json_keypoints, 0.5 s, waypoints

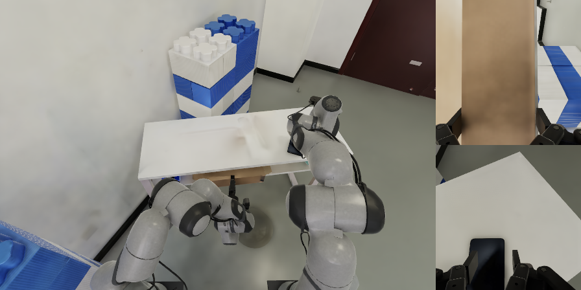R 727 -476 897, 49 -20 -85, -39 -92 0, 49. L 565 -65 627, 100 -8 -1, -1 1 -100, 88. Camera -54 8 1706, 63 1 -78, -1 -100 -1
{"right": {"points": [667.9, -451.9, 998.2, 740.0, -444.8, 896.6, 713.5, -508.1, 896.5]}, "left": {"points": [445.1, -55.4, 628.5, 564.0, -65.1, 573.2, 565.2, -65.9, 681.1]}}

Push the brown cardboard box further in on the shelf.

{"right": {"points": [667.8, -452.1, 998.3, 740.0, -444.6, 896.7, 713.5, -508.4, 896.6]}, "left": {"points": [404.0, -48.3, 640.6, 523.5, -55.9, 587.7, 524.0, -57.0, 692.1]}}
